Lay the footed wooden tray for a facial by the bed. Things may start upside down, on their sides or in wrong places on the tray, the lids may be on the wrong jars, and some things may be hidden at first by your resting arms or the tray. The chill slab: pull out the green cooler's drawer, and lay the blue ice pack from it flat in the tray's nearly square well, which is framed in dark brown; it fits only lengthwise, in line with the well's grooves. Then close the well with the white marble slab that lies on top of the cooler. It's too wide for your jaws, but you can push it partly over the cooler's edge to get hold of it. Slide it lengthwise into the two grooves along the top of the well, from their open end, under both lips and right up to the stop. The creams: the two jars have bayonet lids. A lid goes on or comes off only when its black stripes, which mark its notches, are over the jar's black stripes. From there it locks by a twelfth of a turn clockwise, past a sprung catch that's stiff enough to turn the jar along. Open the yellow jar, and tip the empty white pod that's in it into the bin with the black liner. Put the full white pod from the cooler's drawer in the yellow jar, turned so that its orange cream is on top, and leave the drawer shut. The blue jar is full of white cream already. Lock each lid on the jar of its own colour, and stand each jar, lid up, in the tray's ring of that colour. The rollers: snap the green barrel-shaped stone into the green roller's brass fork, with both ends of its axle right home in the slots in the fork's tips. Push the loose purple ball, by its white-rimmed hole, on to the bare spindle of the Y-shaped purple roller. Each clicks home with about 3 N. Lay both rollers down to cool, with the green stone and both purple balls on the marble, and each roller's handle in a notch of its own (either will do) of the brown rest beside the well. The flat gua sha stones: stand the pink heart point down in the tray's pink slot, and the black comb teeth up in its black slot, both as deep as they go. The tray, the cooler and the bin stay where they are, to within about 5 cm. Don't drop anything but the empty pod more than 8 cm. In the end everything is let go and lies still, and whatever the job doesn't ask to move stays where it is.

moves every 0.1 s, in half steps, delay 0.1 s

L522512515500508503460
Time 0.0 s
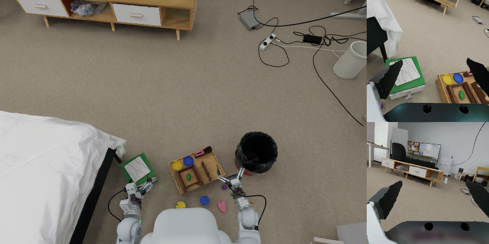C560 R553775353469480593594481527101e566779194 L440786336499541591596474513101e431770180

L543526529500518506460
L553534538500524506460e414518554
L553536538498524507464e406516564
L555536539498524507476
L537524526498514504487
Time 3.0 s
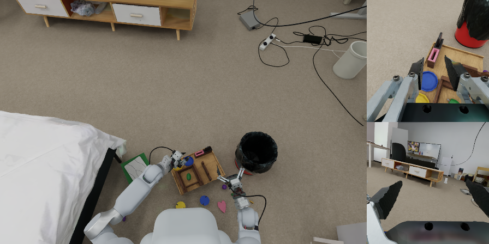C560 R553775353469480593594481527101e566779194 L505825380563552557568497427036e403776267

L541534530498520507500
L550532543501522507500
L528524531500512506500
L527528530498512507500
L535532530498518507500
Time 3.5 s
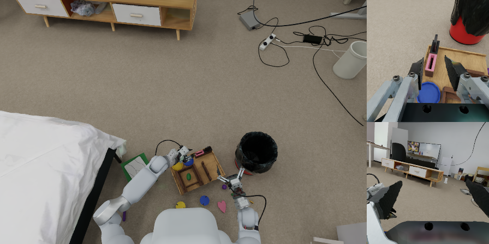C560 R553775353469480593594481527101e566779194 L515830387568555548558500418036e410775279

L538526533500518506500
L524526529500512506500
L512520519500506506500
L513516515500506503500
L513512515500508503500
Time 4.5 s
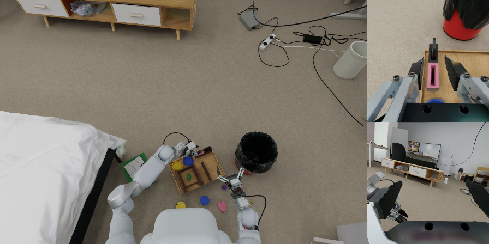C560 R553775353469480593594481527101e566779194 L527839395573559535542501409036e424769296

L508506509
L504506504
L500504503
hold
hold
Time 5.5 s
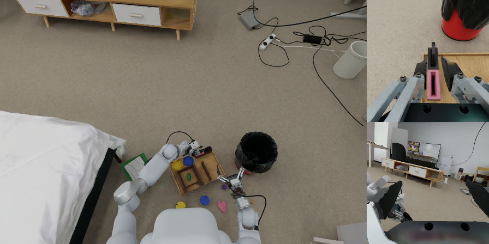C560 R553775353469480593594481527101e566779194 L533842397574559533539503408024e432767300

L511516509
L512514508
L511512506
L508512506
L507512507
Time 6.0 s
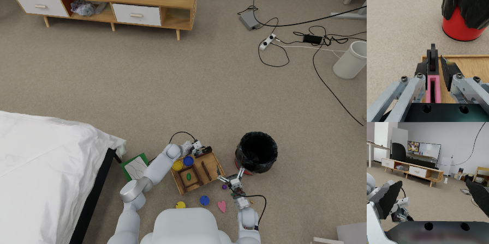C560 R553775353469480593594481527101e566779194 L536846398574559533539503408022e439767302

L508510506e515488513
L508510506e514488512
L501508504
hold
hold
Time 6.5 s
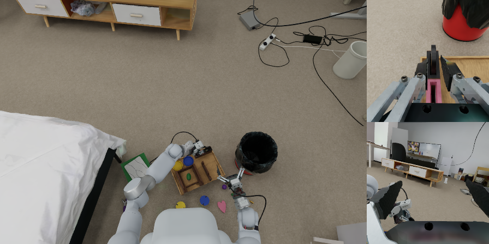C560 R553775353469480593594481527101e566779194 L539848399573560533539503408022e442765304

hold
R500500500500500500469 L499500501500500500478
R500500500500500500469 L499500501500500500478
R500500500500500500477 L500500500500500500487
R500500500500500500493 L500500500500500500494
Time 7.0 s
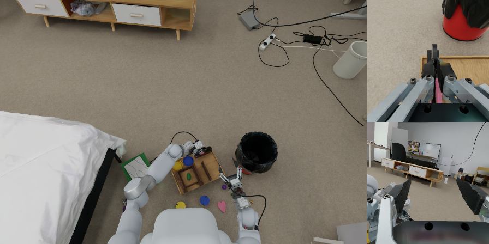C560 R553775353469480593594481527074e566779194 L538848399573560532539503408007e442765304

L500500500500500500494
L500500500500500500494
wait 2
L500474500
L500448500
Re552486498 L500426500500500497494
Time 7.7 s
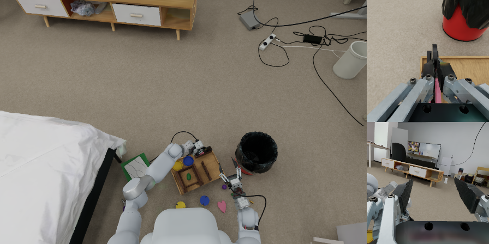C560 R553775353469480593594481527070e567779194 L538845399573560532539502408007e440765303

Re568482498 L501418499500500494494
R492504497 L504416496499500493494
L495424483488496484494
Re554484502 L486430472479492474494
Re565480503 L475448466476490471494
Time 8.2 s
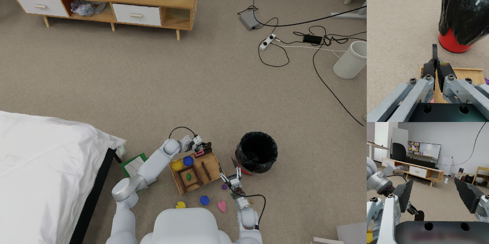C560 R552775353469480593594481527070e573777194 L537828398576557531541496409007e430764303

R496502498 L476458462476490471494
L478460464476490471494
L476460465475490469494e459514464
Re538486503 L476462465475490469494e459514464
Re538486503 L473466465474490472494
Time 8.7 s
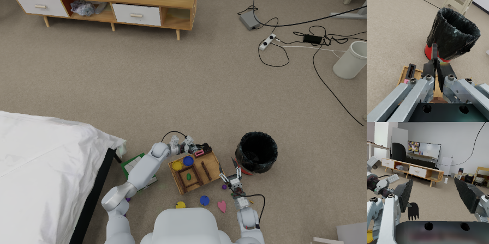C560 R553775353469480593594482527070e580775194 L530816389587540528544462419007e418769293

R487502498500490503500 L476462462474490472494
R480500496500482506500 L476460465476490471494
R472502499500474506500 L476460465476490471494
R465500497501468507500 L473462465476490471494
R463502498500466508500 L473460465476490471494e467508455
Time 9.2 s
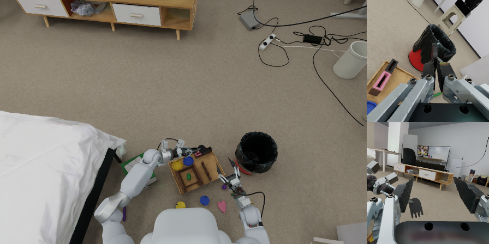C560 R547774351456478587590486541070e589773198 L523806381593524529537434435007e411774281

R463504498500466508500 L473462465476490471494e464504457
R463502498500466508500e534506553 L475464463474490472494
R465504500500468508500e526510555 L476464462474490472494
R466504501500468508500 L475462463476490471494
R463506501500466508500 L473462465476490471494e467496455
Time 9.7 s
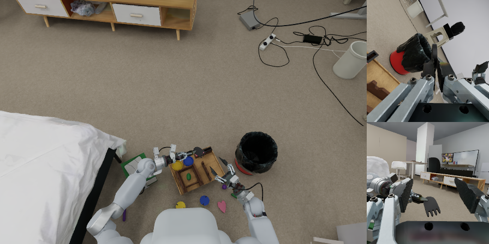C560 R536773349433473569573493568070e598774210 L516797373593506535522413456007e404776269

R464506503500466508500 L473462465476490471494e461490457
R464506503500468508500e501520567 L473464462476492473494
R467506503498468507500e493522566 L479464459474492472494
R469504504500468508500 L475460463476490471494
R467504506500468508500 L475460463476490471494e470488452
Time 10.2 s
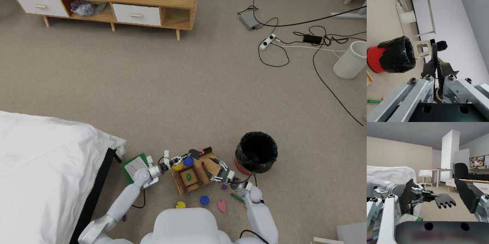C560 R526773347417465544548498588070e600779226 L509787366589491544501402479007e397776256

R466506507498468507500 L475462463476490471494e465482456
R473506506497474506500 L476464462476492471494
R481506509498482504500 L481466461476492473494
R491508508497490503500 L486476475485494484494
R501506510e519488518 L488476478489496485494
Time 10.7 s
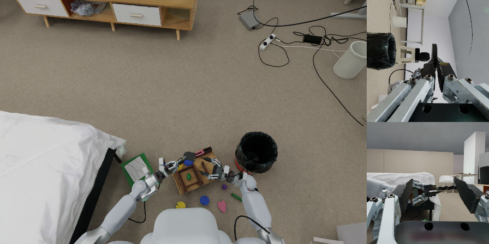C560 R518773346412459523525500597070e598782242 L502779358581481555478402499007e391774244

R505506509e528482510 L485478484488494484494
R505506506 L487482482488496487494e484486479
R504506507 L491482484489496488494e484486485
R507504507 L495488488495498491494
R505504506 L498490486496500493494
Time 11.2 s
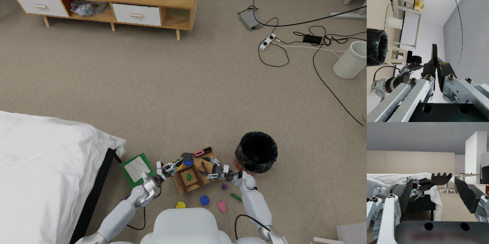C560 R518773346412459522524501597070e600781244 L499774355576477560467406507007e389772239

R503502503e518488505 L493490490493498493494
Re518488505 L493488490493496493494
L493488490493498493494
L493490490493498493494
L495492494
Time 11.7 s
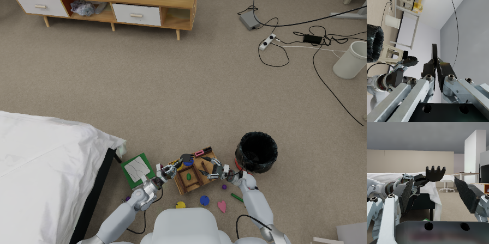C560 R518774347411460523525501597070e602779245 L498772353574476563461408511007e388771236

L499496496
hold
hold
hold
hold
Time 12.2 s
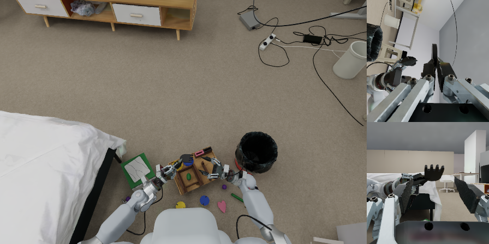C560 R518774347412460523525501597070e602779245 L498771352573476564460409512007e387770235

R480494510499498501500
R460488518499496501500
R464490514
R473492509
R473492509499498501500
R470488506
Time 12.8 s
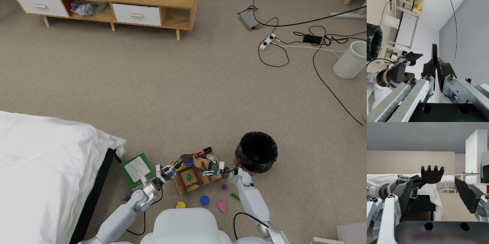C560 R512772350411459522524502597070e600780248 L498771352573476564460409512007e387770235

R477492505e501498513
R483494502e505496512
R486494502
R486494502
R486494502
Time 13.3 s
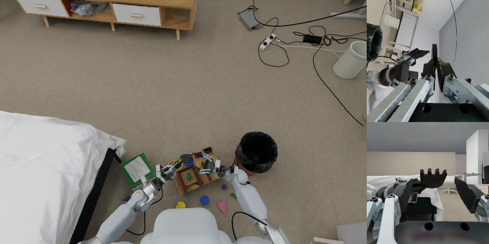C560 R507769351412459522523502597070e599780251 L497771352573476564460409512007e387770235

R483494502
R486496502
R492498500
hold
hold
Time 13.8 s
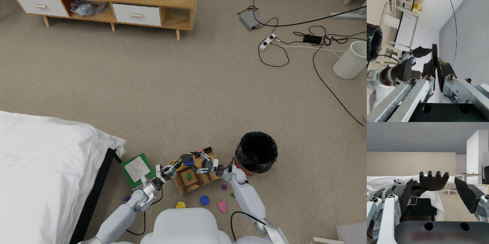C560 R504768352412459521523502597070e598781252 L497771352573476564460409512007e387770235

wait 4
R500502500500500500460
R500500500500500500460
R500500500500500500460
R501500501500500500460
R501500501500500500460
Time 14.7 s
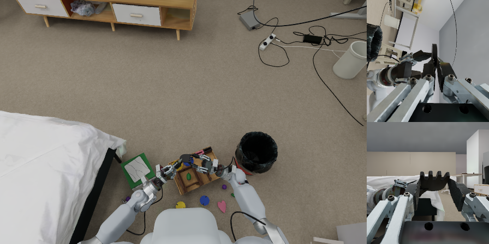C560 R504768351412459521522502597045e598781252 L497771352573476564460409512007e387770235

R500500500500500500460
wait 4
L500500500500500500518
L500500500500500500518
L500500500500500500514
hold
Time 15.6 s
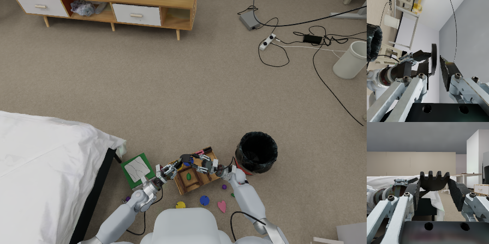C560 R504768352412459521522502597045e598781252 L497771352573476564460409512021e387770235

hold
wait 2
L488504490
L474510478
L467514470
L472514472
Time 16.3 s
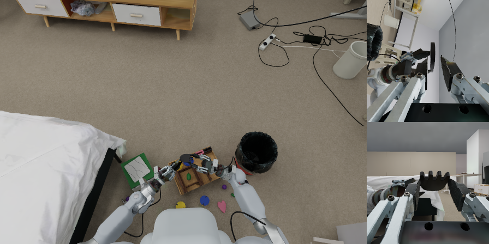C560 R504768352412459521522502597045e598781252 L494772349573475564459409512023e385768233

L476510476
L480508481
L488506487
L491506490
L491504490
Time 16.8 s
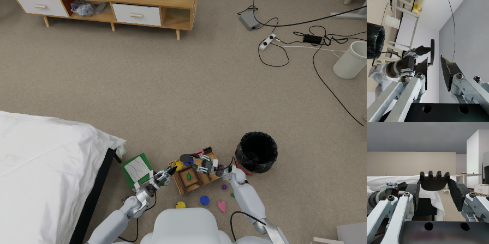C560 R504768352412459521522502597045e598781252 L489774344573476564459409512023e381763229

L491506490
L491504490
L491504490
L491504490
L496504493
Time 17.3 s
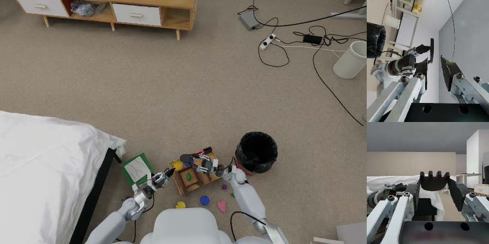C560 R504768352412459521522502597045e598781252 L486775342573476564459409512023e380761228

hold
Le495496507
Le495496507
hold
hold
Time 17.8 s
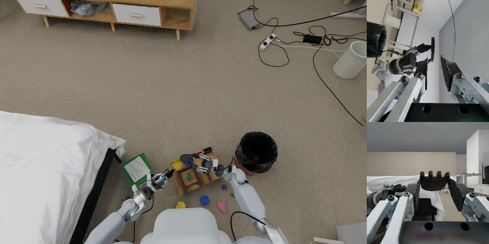C560 R504768352412459521522502597045e598781252 L486775341573476564460409512023e379760228

hold
R500502506497500500490e501498501
R498510521492504497490e503498506
R494520544483508494490e504496510
R490532560475510490490e506494516
R489544575471514486490e509490522
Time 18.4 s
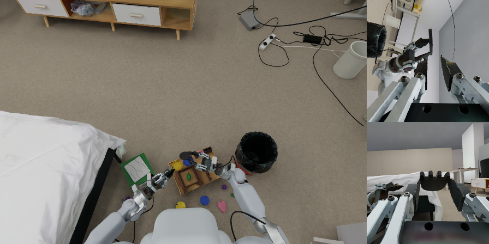C560 R503770356411462527525508596045e598781253 L486775341573476564460409512023e379760228

R492564583468518480490e510488523
R496582588464522476490e512488525
R504600591462526470490e513486526
R517614584462526464490e513484529
R530620575466528460490e513484529
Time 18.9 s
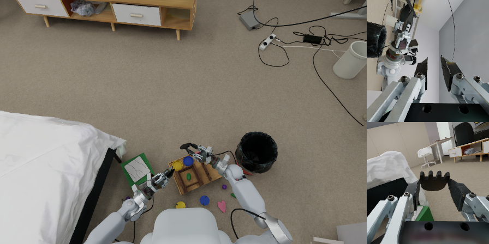C560 R502792381416496553550532581045e601778259 L486775341573476564460409512023e379760228

R548624567468530456490e513482529
R564624555471528453490e513482529
R579610545477526451490e513482526
R592598535481526452490e512482522
R594580526484524455490e510484520
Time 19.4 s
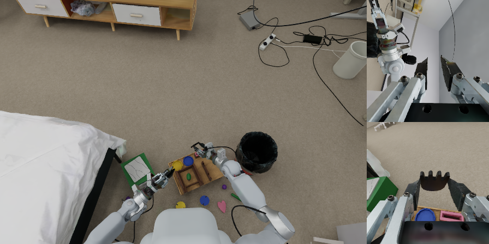C560 R516821395438540567578525557045e604774266 L486775341573476564460409512023e379760228

R590562518488520460490e511486517
R577542514493516466490e508488515
R559528508496512474490e507490510
R535514503498506486490e503494506
R515504502500502494490e501498501
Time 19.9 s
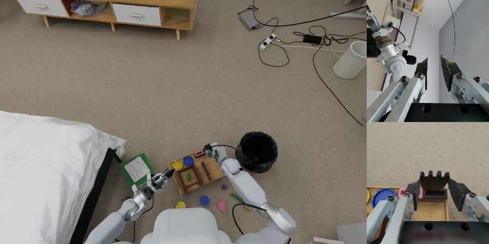C560 R538837399468563570591501540045e606771270 L486775341573476564460409512023e379760228

R507500502
hold
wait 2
R501514501
R501528501503500500490
R500542500
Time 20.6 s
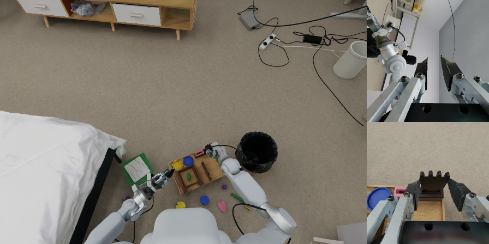C560 R539838400470563571592499540045e605771270 L486775341573476564460409512023e379760228

R499546496
R500542494
R500524497
R500522497e501496507
R499520499e500496508
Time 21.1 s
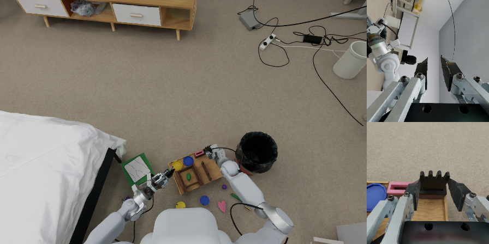C560 R539846400470563572592499540046e603772270 L486775341573476564460409512023e379760228

R501520499
R503518500
R500518500
R500518500
R501518499
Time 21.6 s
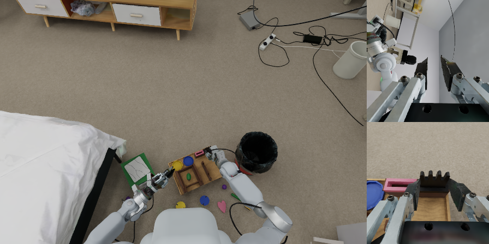C560 R539850400469563572592499540046e603772271 L486775341573476564460409512023e379760228

R499510499
R499506499
hold
hold
hold
R499502499500500500525 L500500500500500500533
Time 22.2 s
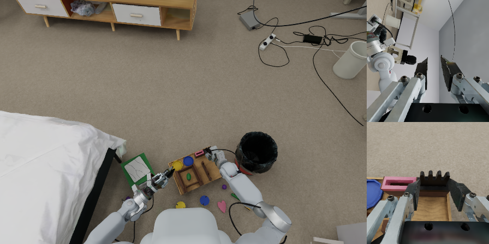C560 R539851400469563572592499540045e602773271 L486775341573476564460409512023e379760228

R499502499500500500525 L500500500501500501533
R500502500500500500522 L500500500500500500523
R500500500500500500507 L500500500500500500506
hold
hold
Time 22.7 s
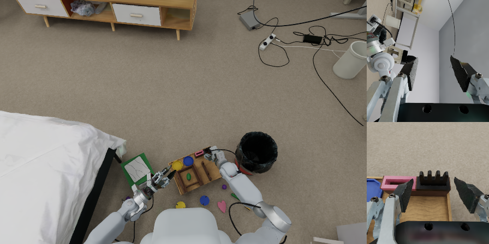C560 R539852400469563572592499540069e602772271 L486775342573476564460409512055e379759228

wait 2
R506486486 L504512502500502508500
R513474472 L508526503498504518500
R516464464 L513538505497508530500
R512458462497500500500 L517544506497510535500
R506448456494500500500 L515544508497508535500
R506440454493502498500 L517544506497508535500
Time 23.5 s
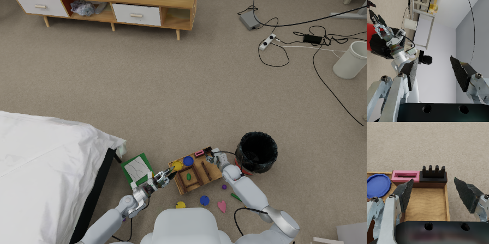C560 R542845392470564570592499540069e609769266 L488785343580495560482403516055e376757231

R497458443487502495500 L518546505497510535500
R488480433480502493500e529474496 L517544506497510535500
R486494429478502493500e525472507 L517544506497508535500
R491496430478500490500 L517544506498508537500
R493500433476500492500 L518544505497510535500
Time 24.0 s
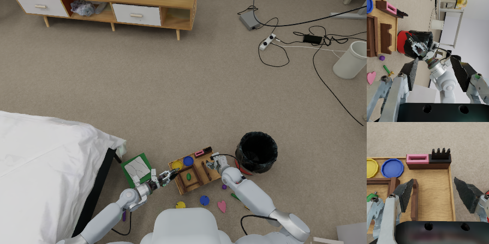C560 R542839378475575561593501537069e616764263 L491797344581522554513403520055e375755237

R496504433478502493500 L520542507497510535500
R504510436478502490500 L520542507497510535500e523528534
R506516435478500490500e527440548 L521540508497508535500e528532537
R511518438478500490500 L519540509497508535500
R514522438476502489500 L519540509497510535500
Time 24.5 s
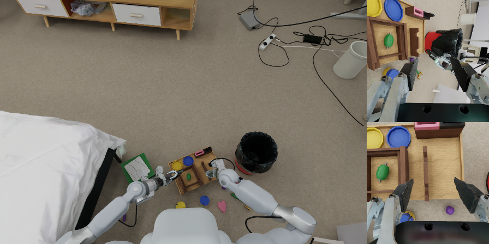C560 R542842358482589542594502534069e621754269 L495812346571554546549416522055e380761247

R514526438476502489500e507460540 L520544507497510535500
R516526440478500490500 L518546508497510535500
R523532442478502490500 L518548508496510534500
R523536442475502490500 L518546511497508535500
R517522468486502494500e500470533 L511528506498504521500
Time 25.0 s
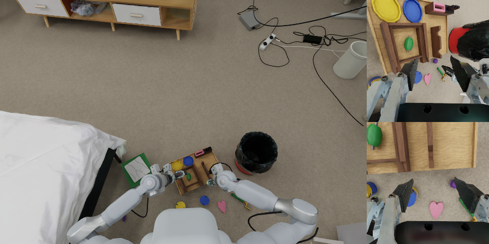C560 R545849344490596524595502532069e622747276 L499823347556574538573435520055e388767260

R518524473488502492500 L513526505496506520500
R523534454482502492500 L507544507496506531500
R517528465486500494500 L515528505499506520500e544522530
R520528468486502494500e495480527 L513530505498506521500e545518529
R525536459480502493500e488478535 L505544506496506531500
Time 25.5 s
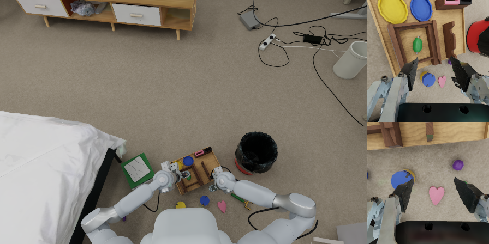C560 R549857332496600508595501530069e621743282 L501832348538586534588455517055e400772272

R523528471486500494500 L517528504498506521500
R525532474486502494500 L508532506498506521500
R526538469485502495500 L504540507496506528500
R525532474487502495500 L513530505498506521500
R522526480490502495500 L508528506499504520500e535488544
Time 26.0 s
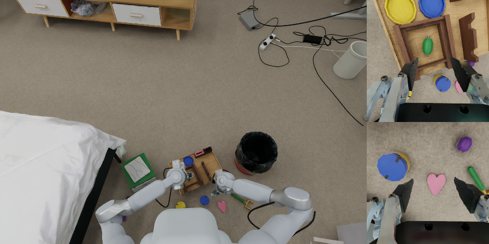C560 R555865323500600495596501528069e619741288 L504841349520594529596476513055e412774281

R516524482490502495500e486486529 L501532507497504524500e536484548
R518524481490500495500e484484530 L510528505498506521500
R517518492494500497500 L506522503498504515500
R515514492 L500518503498502513500e518482532
R509512492496500498500e488484525 L501512504498502510500e511476533
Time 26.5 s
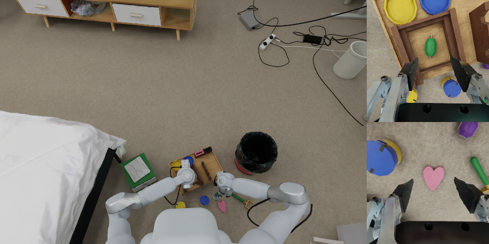C560 R558871319503599488596501527069e616739293 L506847350506596527599491510055e420773289

R509514489494500497500e481480533 L500508506500502508500
R511510498 L501510501500502506500
R510510496497502497500 L503512500498502507500
R507510493e485484525 L503510503500502508500e513476532
R506508495497500500500e482476530 L503506503e505468536
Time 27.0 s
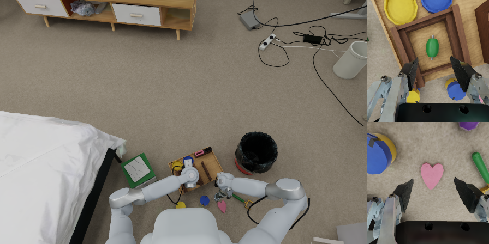C560 R560874317504599484597500526069e613736297 L506850350500597526600498508055e424770294

R508502500 L497502506
R505500506
hold
hold
hold
R500524497500502500512 L498522507
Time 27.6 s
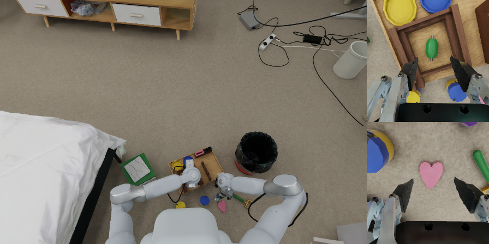C560 R561874316505599483596500527069e611734301 L506850350498596526600500507055e425767298

R500544492500504500512 L495540513500504500500
R503538486499504499509 L493534507
R505532487e476500522 L496530504
R503530492e472496528 L503528506e508492512
R509528495 L498530504e506490513
